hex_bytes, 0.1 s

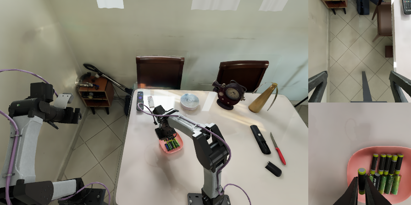R 59 818 420, -6 100 8, 91 2 41, 10. L -389 580 402, 1 88 48, 100 2 -5, 90. Camera 885, 0 76 64, 100 0 0

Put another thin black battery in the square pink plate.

8027FB7FE8048087F6F45800800800800800800000
